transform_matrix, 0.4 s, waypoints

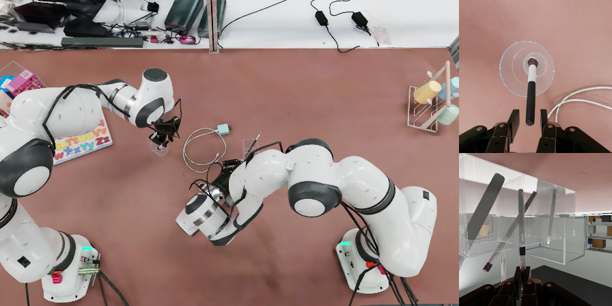R 322 -119 122, 73 -68 -6, 68 73 -2, 7. L 401 191 135, -11 6 -99, 72 -68 -12, 32. Camera -167 -20 1220, 43 -2 -90, -3 -100 1
right matrix: -0.058 0.682 0.729 0.322 0.024 0.731 -0.682 -0.119 -0.998 -0.022 -0.059 0.122; gripper: 0.007
left matrix: 0.685 0.719 -0.115 0.401 0.727 -0.684 0.058 0.191 -0.037 -0.123 -0.992 0.135; gripper: 0.032

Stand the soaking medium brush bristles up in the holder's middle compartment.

right matrix: -0.044 0.678 0.734 0.323 0.042 0.735 -0.676 -0.117 -0.998 0.001 -0.061 0.117; gripper: 0.000
left matrix: 0.697 0.709 -0.111 0.404 0.715 -0.698 0.033 0.194 -0.054 -0.102 -0.993 0.132; gripper: 0.031
